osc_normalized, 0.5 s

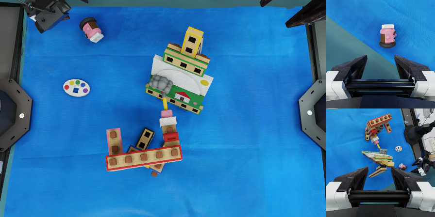R 75 -167 402, -35 55 -76, 35 83 44, 52. L 262 238 112, 10 -38 -92, -46 80 -38, 63. Camera -163 15 770, 23 -1 -97, 0 -100 1

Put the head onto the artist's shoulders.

[0.000, 0.000, 0.000, 0.000, 0.000, 0.000, -0.63, -0.012, 0.002, -0.136, 0.009, 0.010, -0.011, -1.00]
